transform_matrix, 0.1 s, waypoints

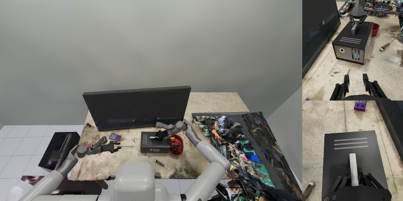R 467 -90 142, 1 76 -65, 100 -2 0, 14. L 387 187 166, 32 -89 -33, -94 -34 0, 30. Camera -82 -40 1149, 70 -2 -72, -2 -100 1
right matrix: 0.017 1.000 0.014 0.467 0.646 -0.022 0.763 -0.090 0.763 -0.004 -0.646 0.142; gripper: 0.014
left matrix: 0.115 -0.941 0.318 0.387 -0.311 -0.338 -0.888 0.187 0.943 0.003 -0.332 0.166; gripper: 0.030

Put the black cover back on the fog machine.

right matrix: 0.011 1.000 0.018 0.467 0.639 -0.021 0.769 -0.090 0.769 0.003 -0.639 0.142; gripper: 0.040
left matrix: 0.121 -0.937 0.328 0.387 -0.317 -0.350 -0.882 0.187 0.941 0.003 -0.339 0.166; gripper: 0.031
